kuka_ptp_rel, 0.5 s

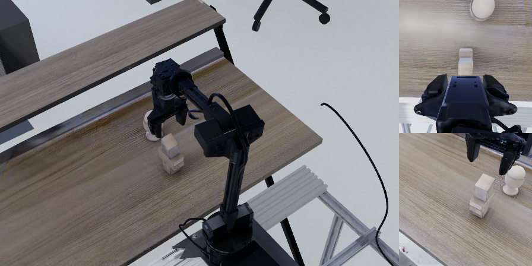R joints -10 -7 22 1 75 -13, 257 -43 151, -1 0 -100, 3 -100 0, 55. Camera -451 414 1032, 54 -41 -73, -61 -79 0

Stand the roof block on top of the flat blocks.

END
